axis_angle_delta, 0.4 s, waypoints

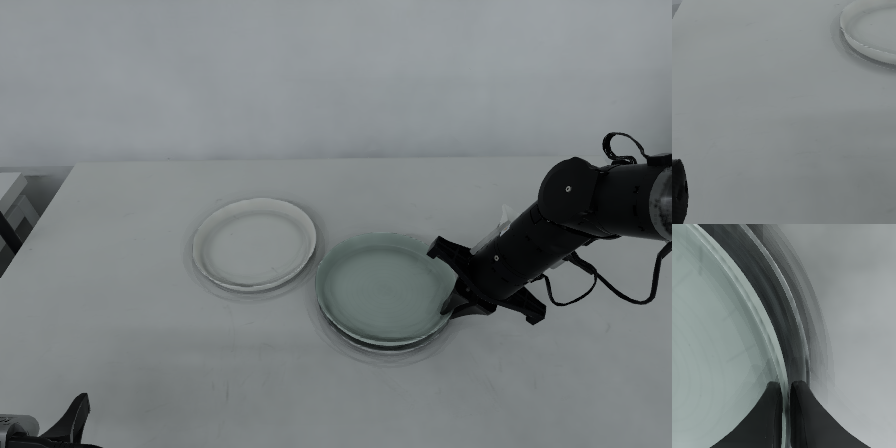R 326 -118 45, 13 36 -92, -41 -83 -38, 2. L 171 306 111, 92 4 -38, 1 -100 -8, 88. Camera 0 26 510, 71 0 -70, 0 -100 0

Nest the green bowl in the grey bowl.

right position: 0.6 -0.1 -0.8; rotation: -0.95 -0.18 0.25 2.5; gripper: 0.0
left position: 0.0 0.0 0.0
